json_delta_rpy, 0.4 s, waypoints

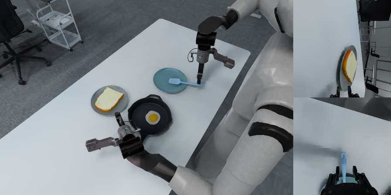R 273 -164 84, -14 -4 -99, -27 96 -1, 35. L 495 274 56, 76 -42 -50, 44 -25 87, 21. Camera 127 537 788, 35 -48 -80, -81 -59 0

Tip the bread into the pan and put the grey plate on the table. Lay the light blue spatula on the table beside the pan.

{"right": {"position": {"x": 0.8, "y": 0.4, "z": 0.4}, "rotation": {"roll": 0.0, "pitch": -0.2, "yaw": -0.1}, "grip": 0.49}, "left": {"position": {"x": 7.9, "y": -4.5, "z": -9.3}, "rotation": {"roll": -0.1, "pitch": -0.1, "yaw": -0.1}, "grip": 0.29}}
